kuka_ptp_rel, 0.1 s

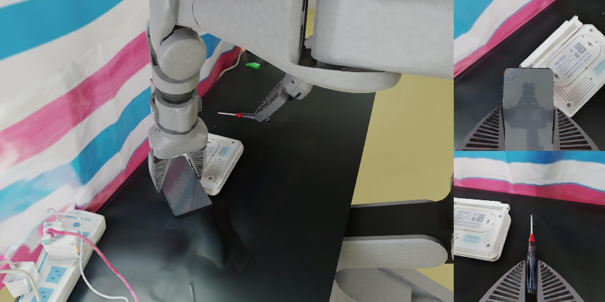R joints -35 -67 -69 -129 114 -29 -63, 529 -161 67, 56 8 -82, 16 -99 1, 15. L joints -9 28 107 -68 -84 65 -14, 611 128 73, 14 -14 -98, -71 -71 0, 76. Camera 288 672 664, 28 -71 -64, -93 -37 0

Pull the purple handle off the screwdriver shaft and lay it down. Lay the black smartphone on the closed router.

R: PTP_REL {A1 5.81, A2 -1.47, A3 -7.35, A4 -2.36, A5 0.53, A6 3.15, A7 0.04}
R: GRIP(9.3)
L: PTP_REL {A1 -0.49, A2 -2.90, A3 1.43, A4 0.53, A5 3.32, A6 -2.25, A7 -4.28}
L: GRIP(70.0)
